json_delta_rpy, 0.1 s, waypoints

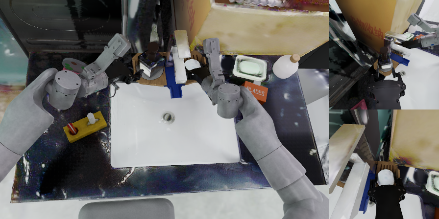R 616 -243 195, 77 16 -62, 21 -98 0, 58. L 575 -29 271, 55 -66 -51, -77 -63 -1, 49. Camera 161 -5 1012, 34 -14 -93, -7 -99 13

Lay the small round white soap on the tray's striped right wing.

{"right": {"position": {"x": -12.3, "y": -2.4, "z": 10.4}, "rotation": {"roll": -0.2, "pitch": 0.0, "yaw": -0.1}, "grip": 0.81}, "left": {"position": {"x": 0.2, "y": 0.3, "z": -0.2}, "rotation": {"roll": -0.1, "pitch": 0.0, "yaw": 0.4}, "grip": 0.71}}
